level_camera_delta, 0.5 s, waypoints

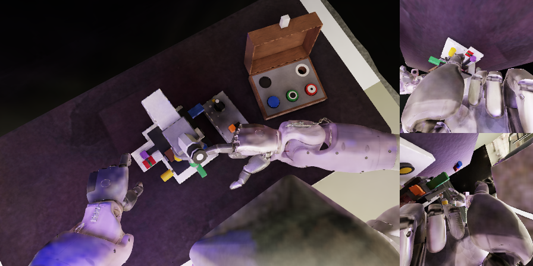R 51 797 71, -68 50 -53, 69 20 -70, 88, tips -68 -43 199, -68 -145 199, -28 -76 100, -9 -79 93, 10 -87 83. L -175 810 57, 6 98 16, -46 -12 88, 49, tips -55 67 199, -53 125 199, -23 75 103, -3 77 97, 16 85 87. Camera 952, 0 98 20, 100 0 0

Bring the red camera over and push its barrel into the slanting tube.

R500500500500500500502t500499500i500500500m500500500 L410553374487545535503t500501500i500499500
